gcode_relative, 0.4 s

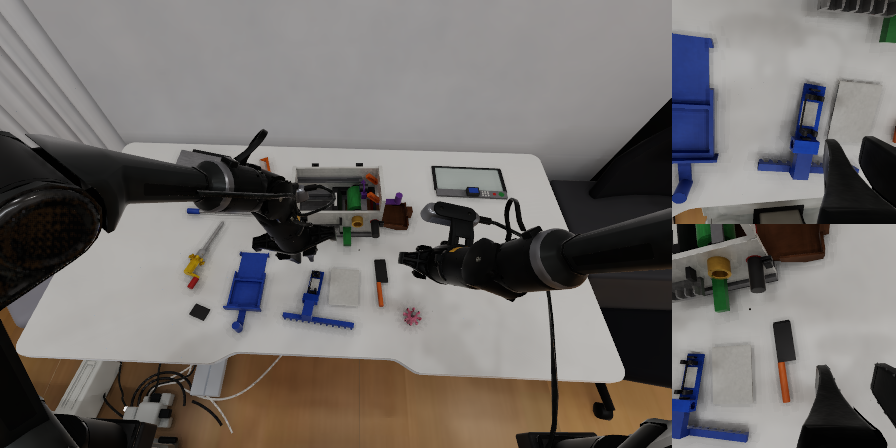R 298 -159 133, 46 14 -87, -6 -98 -19, 31. L 313 67 125, 7 -17 -98, 9 -98 17, 18. Camera 22 -2 684, 54 2 -84, 3 -100 0

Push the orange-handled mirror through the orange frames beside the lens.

T1 G91 G1 X-18.5 Y28.4 Z-29.8 A-3.8 B-2.7 C2.3 S32.0
T2 G91 G1 X10.5 Y39.8 Z16.9 A-2.5 B-2.1 C0.6 S17.1
